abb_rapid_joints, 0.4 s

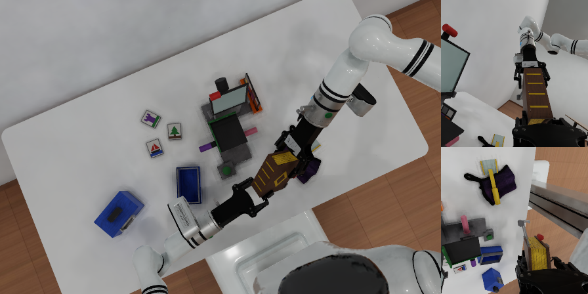R joints 64 69 -136 -65 -48 -88 -55, 262 -89 271, -39 54 -74, -90 -8 42, 58. L joints -7 -113 113 51 47 80 286, 231 -24 211, 14 -99 7, -89 -9 44, 40. Camera 275 76 1087, 10 -6 -99, -44 -90 1
T_ROB_R: MoveAbsJ [63.5,69.5,-135.9,-64.8,-47.6,-88.0,-55.2], vmax, fine, tool0;
T_ROB_R: g_MoveTo 57.9;
T_ROB_L: MoveAbsJ [-6.8,-113.4,112.9,51.4,47.2,79.8,285.5], vmax, fine, tool0;
T_ROB_L: g_MoveTo 39.6;

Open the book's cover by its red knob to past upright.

T_ROB_R: MoveAbsJ [66.1,67.2,-134.5,-57.4,-45.9,-95.6,-58.0], vmax, fine, tool0;
T_ROB_R: g_MoveTo 58.4;
T_ROB_L: MoveAbsJ [-6.9,-113.5,112.9,51.4,47.1,80.0,285.6], vmax, fine, tool0;
T_ROB_L: g_MoveTo 24.0;
